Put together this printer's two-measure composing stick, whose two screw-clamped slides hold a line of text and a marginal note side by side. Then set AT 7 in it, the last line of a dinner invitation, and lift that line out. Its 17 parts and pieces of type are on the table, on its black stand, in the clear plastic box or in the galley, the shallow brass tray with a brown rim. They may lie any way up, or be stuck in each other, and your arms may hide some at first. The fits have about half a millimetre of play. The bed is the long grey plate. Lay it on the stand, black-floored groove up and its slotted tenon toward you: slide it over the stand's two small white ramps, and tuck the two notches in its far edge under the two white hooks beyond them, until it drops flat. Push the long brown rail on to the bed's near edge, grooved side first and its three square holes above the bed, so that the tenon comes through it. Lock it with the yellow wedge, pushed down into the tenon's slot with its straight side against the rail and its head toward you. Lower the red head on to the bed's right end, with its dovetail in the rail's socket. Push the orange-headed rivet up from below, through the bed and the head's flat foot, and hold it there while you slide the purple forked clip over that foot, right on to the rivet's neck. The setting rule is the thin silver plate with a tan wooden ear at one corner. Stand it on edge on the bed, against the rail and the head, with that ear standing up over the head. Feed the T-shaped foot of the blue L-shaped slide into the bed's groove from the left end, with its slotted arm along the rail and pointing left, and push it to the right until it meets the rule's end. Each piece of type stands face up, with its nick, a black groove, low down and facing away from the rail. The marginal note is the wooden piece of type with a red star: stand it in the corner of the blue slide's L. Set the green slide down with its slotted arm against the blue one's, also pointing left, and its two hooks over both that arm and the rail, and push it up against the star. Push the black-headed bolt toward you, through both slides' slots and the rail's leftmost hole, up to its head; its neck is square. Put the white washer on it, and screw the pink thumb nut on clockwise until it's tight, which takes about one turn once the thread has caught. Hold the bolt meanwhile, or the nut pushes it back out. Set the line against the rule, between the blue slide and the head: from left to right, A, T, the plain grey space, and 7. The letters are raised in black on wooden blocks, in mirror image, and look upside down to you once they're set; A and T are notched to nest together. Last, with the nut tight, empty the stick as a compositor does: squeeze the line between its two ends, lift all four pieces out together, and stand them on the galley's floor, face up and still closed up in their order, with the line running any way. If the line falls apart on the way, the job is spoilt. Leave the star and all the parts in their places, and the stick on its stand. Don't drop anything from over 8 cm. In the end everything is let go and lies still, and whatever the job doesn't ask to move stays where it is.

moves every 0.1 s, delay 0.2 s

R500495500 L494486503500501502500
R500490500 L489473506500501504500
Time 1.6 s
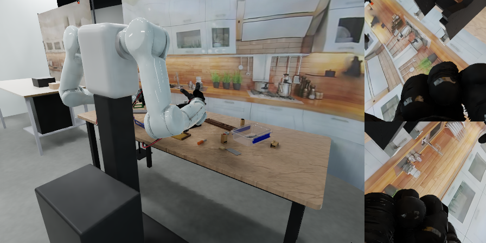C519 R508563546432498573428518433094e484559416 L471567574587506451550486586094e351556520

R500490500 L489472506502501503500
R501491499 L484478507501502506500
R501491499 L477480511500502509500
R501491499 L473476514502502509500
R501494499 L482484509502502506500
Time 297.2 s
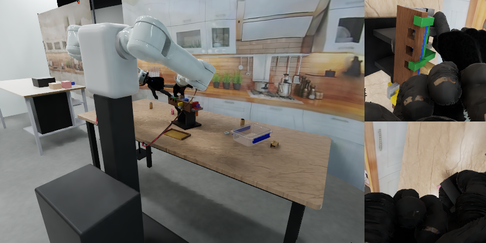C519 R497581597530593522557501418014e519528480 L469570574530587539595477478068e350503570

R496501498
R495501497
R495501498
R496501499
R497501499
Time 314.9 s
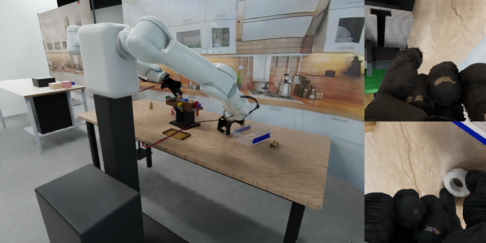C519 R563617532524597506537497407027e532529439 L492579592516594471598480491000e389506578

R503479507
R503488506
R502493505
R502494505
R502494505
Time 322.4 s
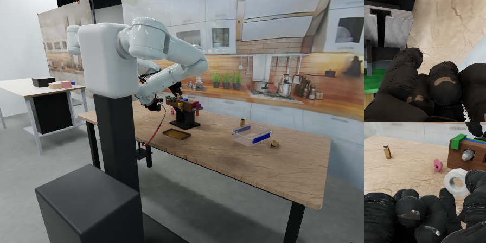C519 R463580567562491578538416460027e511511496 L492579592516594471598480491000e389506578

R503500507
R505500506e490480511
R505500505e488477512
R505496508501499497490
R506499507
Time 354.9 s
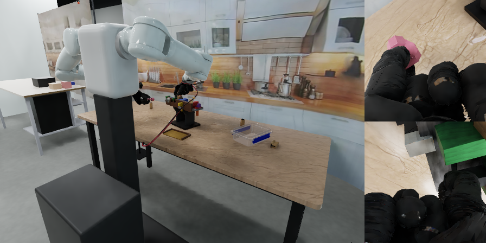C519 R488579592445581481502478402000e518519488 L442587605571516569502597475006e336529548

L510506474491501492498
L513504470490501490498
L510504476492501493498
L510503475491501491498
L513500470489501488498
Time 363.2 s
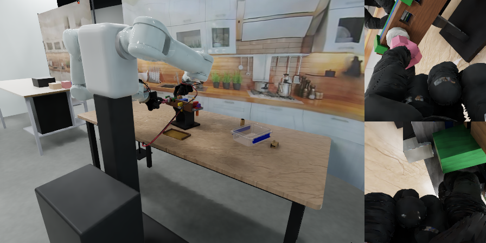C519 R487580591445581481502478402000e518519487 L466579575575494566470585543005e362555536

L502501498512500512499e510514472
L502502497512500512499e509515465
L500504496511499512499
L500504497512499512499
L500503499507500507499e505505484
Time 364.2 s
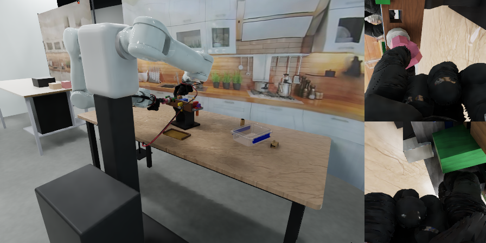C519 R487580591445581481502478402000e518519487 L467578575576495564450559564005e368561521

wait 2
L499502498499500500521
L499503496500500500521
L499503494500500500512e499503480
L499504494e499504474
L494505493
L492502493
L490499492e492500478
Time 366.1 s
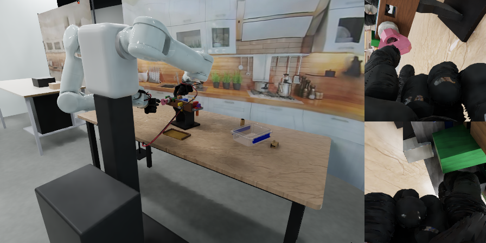C519 R487580591445581481502478402000e518519487 L462581568571493570463581545020e364561496

L497500501486495487500
L498498502487495487500
L499497502487495487500
L498498502487495487500
L498498502487495488500
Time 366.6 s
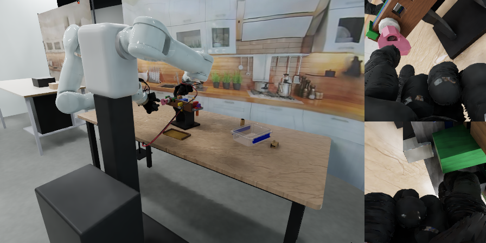C519 R487580591445581481502478402000e518519487 L462581568564496577482596520020e367560488

L498498502486496489500
L499497502486496488500
L498497503487495488500
L498498502486495489500
L498498502486495489500
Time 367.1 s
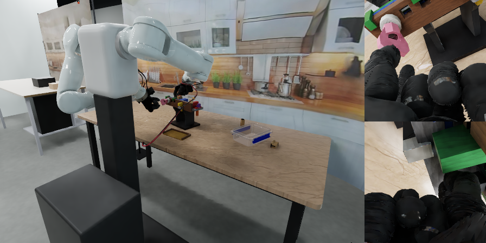C519 R487580591445581481502478402000e518519487 L462581567558503581504600493020e371558482

L498498503486495489500
L498498503486495489500
L498497503486495489500
L499497503486495489500
L498498504486495490500
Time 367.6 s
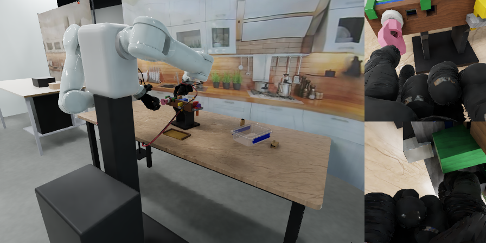C519 R487580591445581481502478402000e518519487 L462581567554515583526591467020e376558479

L498498504486495490500e502504509
L499497504486495490500e496506514
L497498505487496491500
L498499504486496491500
L498500504486497490500e494505515
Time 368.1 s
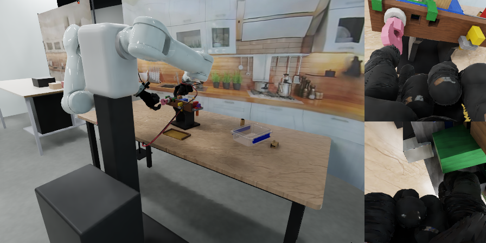C519 R487580591445581481502478402000e518519487 L462580567553527580545571446020e379559481

L499499504486498488500e485506519
L496502505488500490500
L496502504488500490500
L497502504487499489500e486503514
L498501504487499489500e480503517
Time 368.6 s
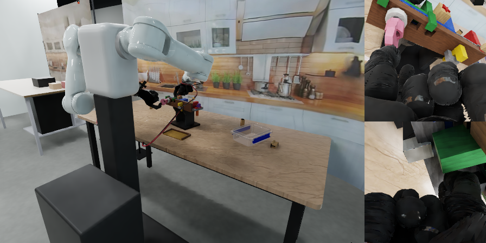C519 R487580591445581481502478402000e518519487 L462580567559536573558543431020e377561486

L496504503488500491500
L497503503487500489500
L498502503487499489500e487501513
L499502504487499489500e484501514
L499505502487501490500
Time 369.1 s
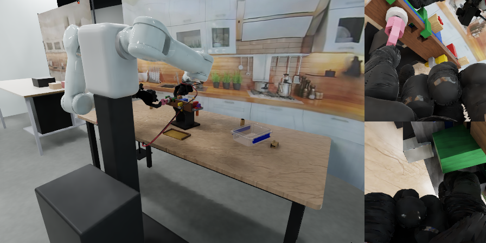C519 R487580591445581481502478402000e518519487 L463579567567538564566510425020e374562491

L500504503487500489500
L501501504487500489500
L501501504486500489500
L501501505487499488500
L502502504487499488500
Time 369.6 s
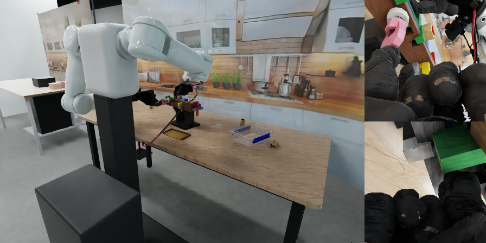C519 R487580591445581481502478402000e518519487 L463580568577537552563474426020e375562494

L503500504492499493500
L502498504497499497500
hold
hold
hold
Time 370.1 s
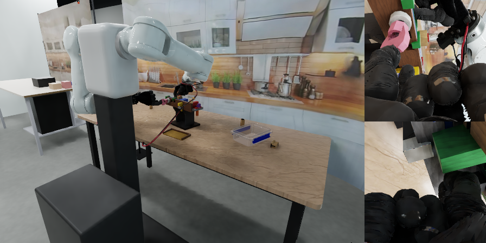C519 R487580591445581481502478402000e518519487 L463580569579536550561463430020e383563494

hold
L503500502502499499500
L505501504504499499500
L507503505505499499500
L507502505505499498500
L507502505505498498500e495501505
L507502505505498498500e493501505
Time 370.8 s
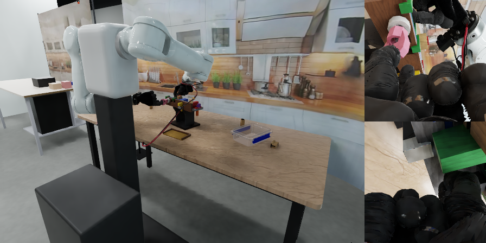C519 R487580591445581481502478402000e518519487 L465581571579531553561466429020e384563494

L504503500503500500500
L503504500502500500491
L504505501502500499491
L504506500501500500491
L504505500500500500495
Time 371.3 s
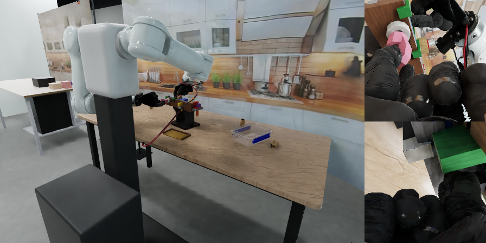C519 R487580591445581481502478402000e518519487 L467582572578526557562468428014e383563496

L503503500500500500496e495501503
L502501499e494500503
L500501498
hold
hold
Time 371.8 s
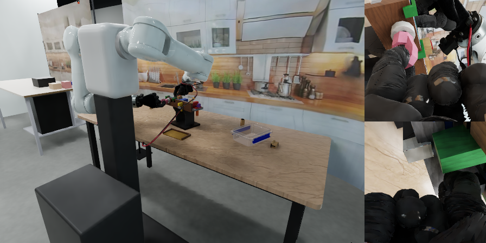C519 R487580591445581481502478402000e518519487 L468583572578525557562469429007e382563496

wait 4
L500500500504501507498
L499500501509501513498
L499498502511500515498
L499497501511499515498
L499497501511499515498e481499503
L499496501510499515498e477499507
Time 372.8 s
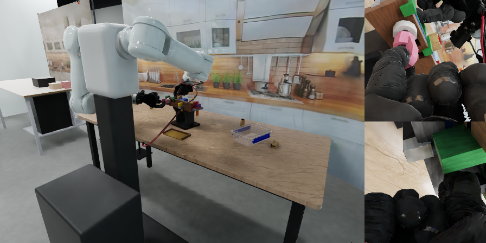C519 R487580591445581481502478402000e518519487 L468583573572534561566493425007e379563496

L499497501511499515498
L500496501511499515498
L500496500512499513498
L501496500514500511498e484499509
L501497500514500511498e482499511
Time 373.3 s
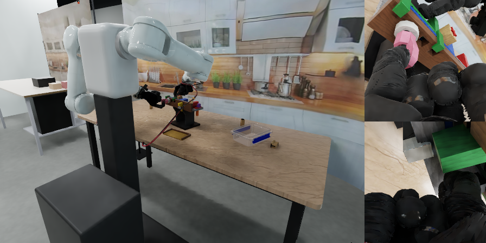C519 R487580591445581481502478402000e518519487 L467583573560539570565527429006e373563498

L500498500514501512498
L501497500514501511498
L501497500514501511498
L501497500513501511498
L502497500513501511498
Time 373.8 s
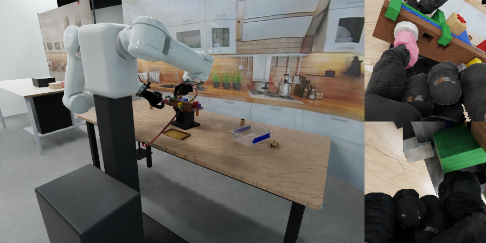C519 R487580591445581481502478402000e518519487 L467583574552532579556558440006e368562502

L502497500514501511498
L502498500514500511498
L502498499513500511498
L502498499513501511498
L502498500513501512498e501500515
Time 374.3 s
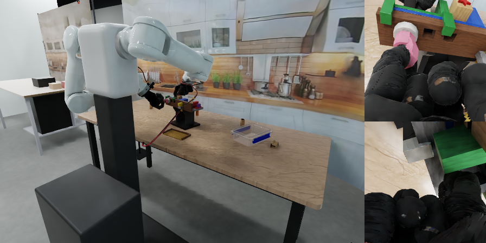C519 R487580591445581481502478402000e518519487 L467582574545522586540581458006e367562506

L502498500513501512498e502500515
L503498500513501511498
L503499499513501511498
L503499499513501512498
L502499500513501512498
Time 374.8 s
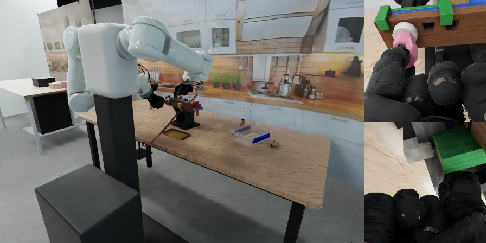C519 R487580591445581481502478402000e518519487 L466581575542510590520596480006e369563510

L502499500513500511498
L503499500513500511498e512502489
L503500500513501512498e513503483
L502501498512500511498
L502500498513500511498
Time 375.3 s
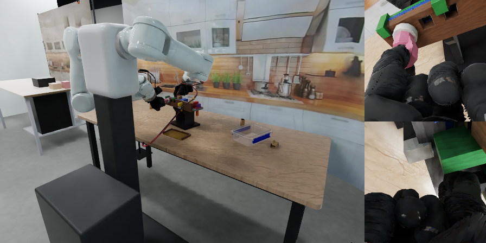C519 R487580591445581481502478402000e518519487 L466581575541496591497600506006e373564510

L503500499513501512499e511501485
L503500500513501512499e512501479
L501503498511499511499
L501502499512500512499
L503501500513500512499e510499486
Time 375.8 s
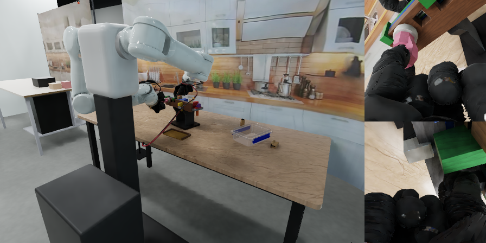C519 R487580591445581481502478402000e518519486 L466580575543483589476592530006e378564504

L502501500513500512499e511499480
L501504499511500512499
L501503500512500512499
L502501500513500512499e509499489
L502501500513500512499e510498484
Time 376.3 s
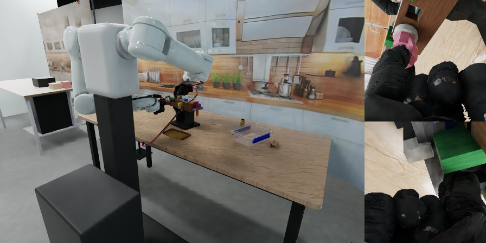C519 R487580591445581481502478402000e518519487 L467579575548471583457575551006e382564500

L500504499511499512499
L500503500512500512499
L502502501513500512499e509499494
L502501501513500513499e510498490
L500504501512499512499
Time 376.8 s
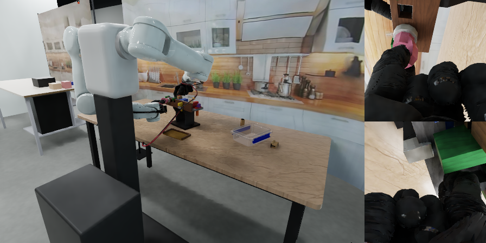C519 R487580591445581481502478402000e518519486 L468578575556462574443547568006e386563498

L500503501513500512499
L501501502513500512499e508499498
L501501502507500507499e507498493
L499504502
hold
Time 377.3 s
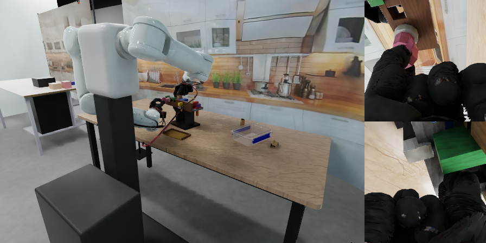C519 R487580591445581481502478402000e518519487 L468579574563459566436521574006e389563498

hold
hold
Le496502514
Le492504528
Le493503529
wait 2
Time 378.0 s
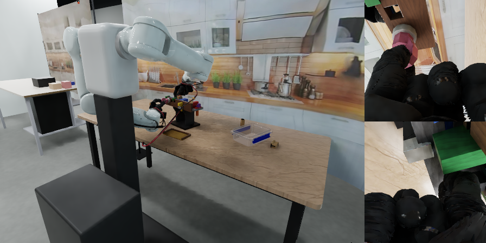C519 R487580591445581481502478402000e518519487 L468579575563459566436522574006e388564501

hold
hold
hold
hold
hold
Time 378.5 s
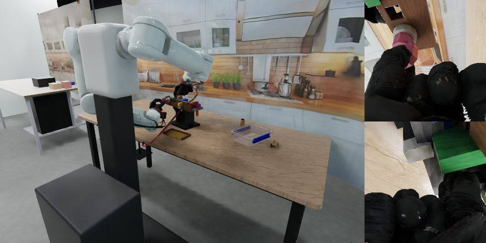C519 R487580591445581481502478402000e518519487 L468579575563459566436521574006e388564504

hold
hold
hold
L500502499500500500521
L500504498500500500521
L500506497500500500511e505499485
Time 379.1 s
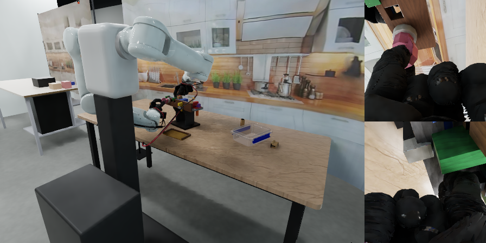C519 R487580591445581481502478402000e518519487 L468579574563459566436521574013e388564503

L499506497e506498481
L493508495
L492504493
L492501492
L491500492e496497477
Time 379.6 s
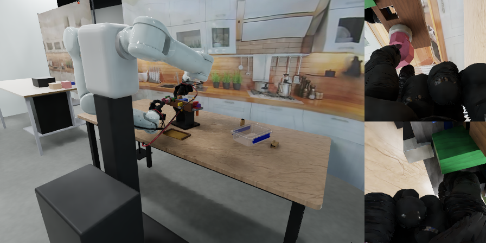C519 R487580591445581481502478402000e518519487 L466581573563459566436521574019e388563499

L492500497493501496500e494494468
L489503503484500492500
L492500502484503490500
L500500500500500500500
L500500500500500500500
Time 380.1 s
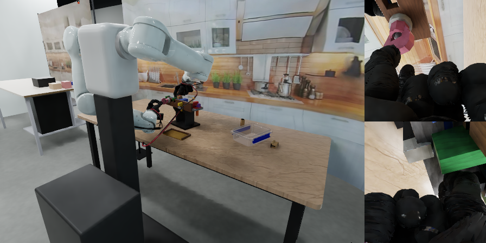C519 R487580591445581481502478402000e518519487 L464582574563464569441535573019e386563494

L508506492502500503500
L507504494
L504501495
L506501493
L504501495
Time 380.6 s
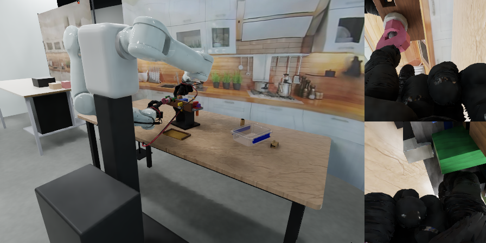C519 R487580591445581481502478402000e518519487 L464582574563464569440534572019e384562492

L507502492
L504501495
L503500496
L503500496
L498500500494505495500
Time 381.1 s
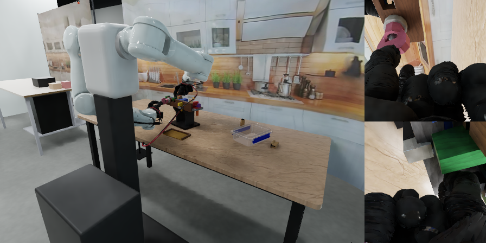C519 R487580591445581481502478402000e518519487 L464582573563464569440534572019e384562492

L492500503488510491500
L500500500500500500500
L500500500500500500500
L511508501491506495500
L498498501498502498500
L497500502
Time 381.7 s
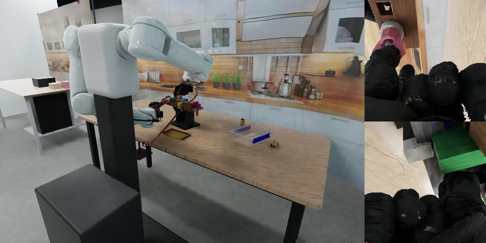C519 R487580591445581481502478402000e518519487 L465583573565466568447544573019e382562491

L498501502
L498501502
L498501502
hold
hold
hold
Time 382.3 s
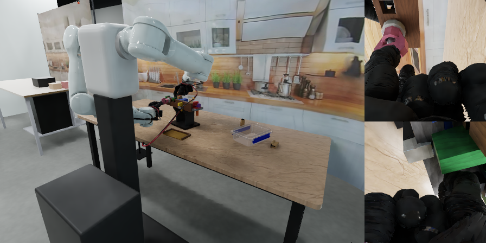C519 R487580591445581481502478402000e518519487 L465583574565466568447544573019e380562492

hold
Le495503514
Le491505528
L503497500e491505535
L503498500e493504538
Le493502542
Le494500546
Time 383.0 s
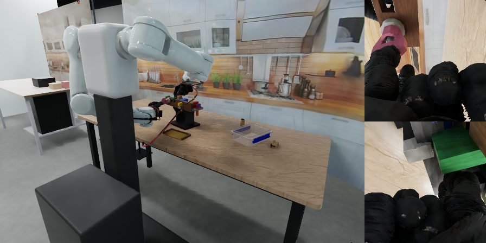C519 R487580591445581481502478402000e518519487 L465582574565465568448544573019e378564502

L497502500e496499542
L497503501
L496504501
L495505500
L496503500
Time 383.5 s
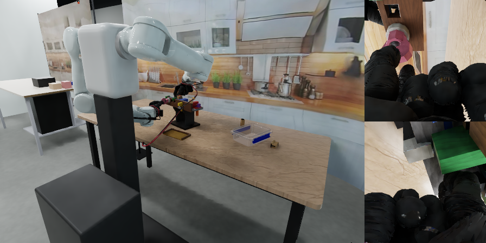C519 R487580591445581481502478402000e518519487 L466582574565465567448544574019e377564511

L498501500
hold
hold
hold
hold
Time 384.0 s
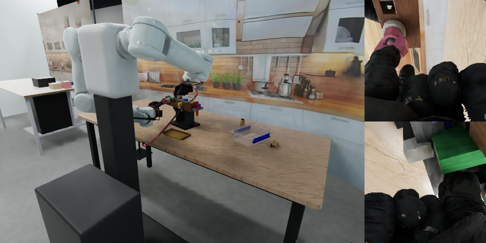C519 R487580591445581481502478402000e518519487 L465583574565466568447543573019e375564514

hold
L497500499497506497500
L495500497493511495500
L491500497491512495500e464494491
L490499497489512494500e464493488
L486502502486509494500
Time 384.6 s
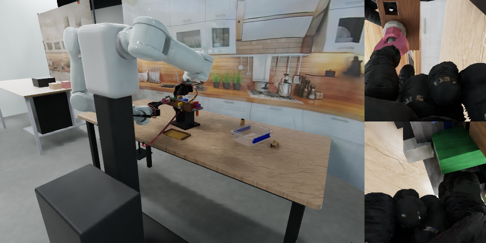C519 R487580591445581481502478402000e518519487 L464582573573467560463555575019e366561516

L487500504486509495500
L489497507486508495500
L490497508485506495500
L491496509485505496500
L492497508486505496500
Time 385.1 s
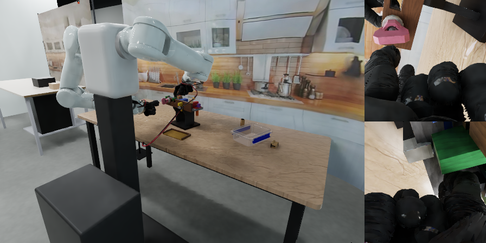C519 R487580591445581481502478402000e518519487 L459583575578476558479576561019e352557517

L493496508486505497500
L493497508485506498500
L494495508486506497500
L494496508486505498500
L496497506485504498500
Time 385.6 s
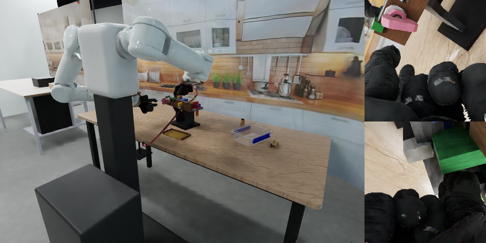C519 R487580591445581481502478402000e518519487 L457583578583488555489592537019e344551522

L497496505486503498500
L499497503486502497500e497497502
L500497503485503497500
L500497502485503497500
L500496504486503496500
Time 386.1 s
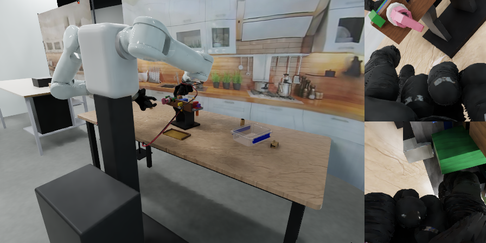C519 R487580591445581481502478402000e518519487 L456583578586500551495600508019e340547526

L501497503486504495500
L500498504486503496500
L500499503486503496500
L500499502486503494500
L500499502486501494500
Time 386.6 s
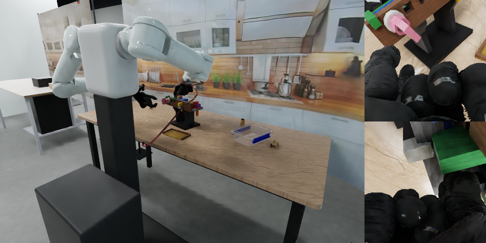C519 R487580591445581481502478402000e518519487 L457581577590506543503598479019e340546528

L499500502486500494500
L500500501486499494500
L500501501485498494500
L501500499485497494500
L501501500486496495500
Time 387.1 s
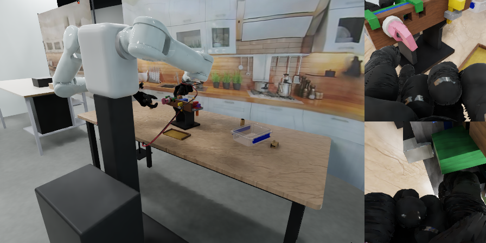C519 R487580591445581481502478402000e518519487 L458581576591507541515587453019e340546529

L502501499485495494500
L503501500485494494500
L503502499485494494500
L503502498485494494500
L502502497485494493500
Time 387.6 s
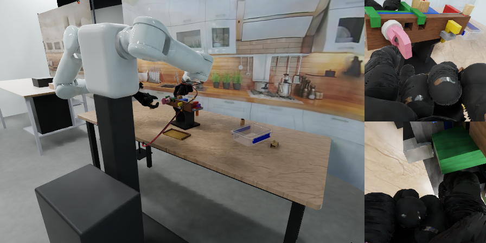C519 R487580591445581481502478402000e518519487 L460580575588508546529568433019e342548527

L502502497485494493500
L502503497485494493500
L503502497485494493500e509510484
L502502497485494493500e510511483
L502502498485494492500
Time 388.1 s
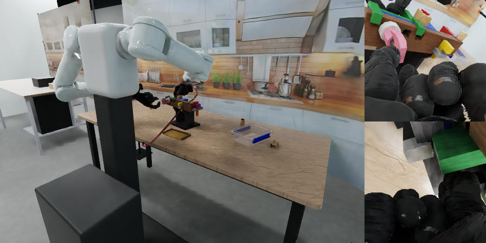C519 R487580591445581481502478402000e518519487 L461580573584511552544543421019e344551523

L501503498484495493500
L502502498484495493500
L502502499484495495500e515511481
L501503498483495496500e520513477
L502500500482494495500
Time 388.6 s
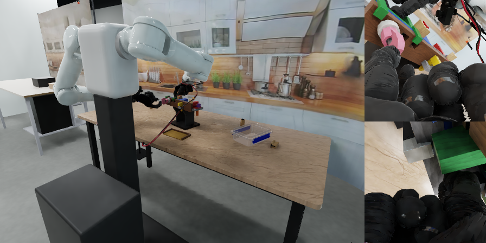C519 R487580591445581481502478402000e518519487 L463580571581517556554514417019e351556515

L501501499481495496500
L502498501481495495500e557516463
L503497503481495495500
L503498502480496495500
L503498501480498495500
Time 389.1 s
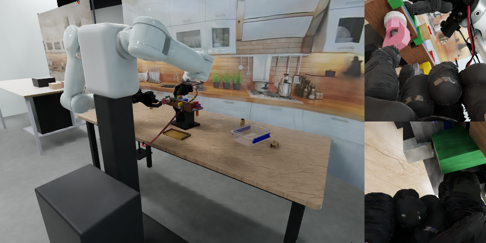C519 R487580591445581481502478402000e518519487 L463581570579531553559482422019e370562501

L502498502489498497500
L501498503497498499500
hold
hold
hold
